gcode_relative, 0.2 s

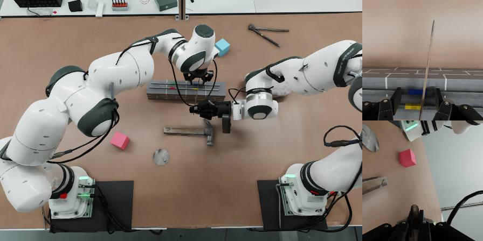R 298 -30 135, 8 98 -20, 24 17 95, 12. L 466 -61 90, 0 0 -100, -6 -100 0, 57. Camera -87 20 1037, 35 0 -94, -1 -100 -1

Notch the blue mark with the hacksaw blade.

T1 G91 G1 X-0.3 Y0.0 Z-0.2 A0.0 B0.0 C0.0 S0.3
T2 G91 G1 X0.1 Y0.4 Z-0.1 A0.0 B0.0 C0.0 S55.7
